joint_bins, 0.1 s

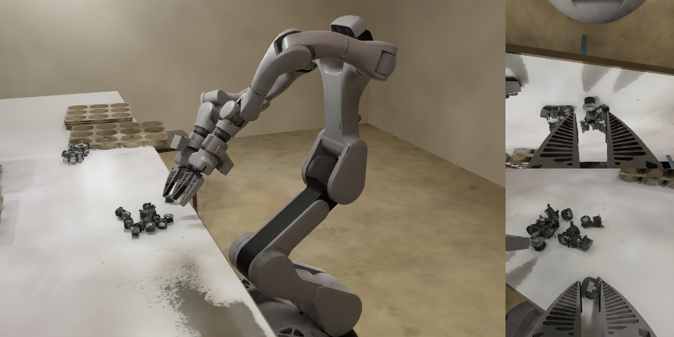R joints -73 -47 -16 -114 68 -63 -22, 333 -206 27, 61 22 -76, 33 -94 -1, 32. L joints -26 -6 141 -98 9 28 -44, 357 -47 75, 64 2 -76, -2 100 1, 52. Base. Camera 993 1580 814, -46 -82 -34, -87 49 0

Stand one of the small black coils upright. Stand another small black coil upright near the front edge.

129 125 125 128 131 130 126 117 128 128 128 128 128 128 128 111 128 128 128
